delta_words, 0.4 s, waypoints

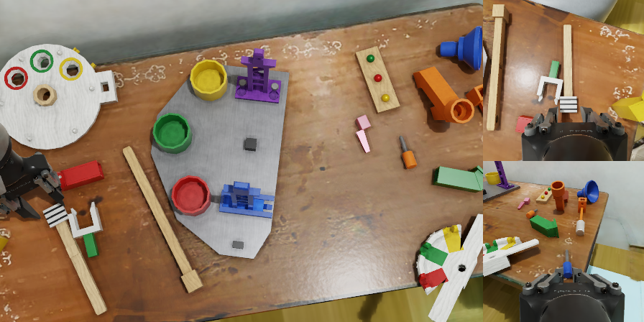R 416 850 88, -43 61 67, 85 3 52, 14. L -299 833 126, 12 97 -23, -88 -1 -47, 38. Camera 864, -2 97 23, 100 2 0

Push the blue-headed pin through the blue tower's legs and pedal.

R right 0 close 14 L right 4 down 13 near 3 tipaway 0 open 1
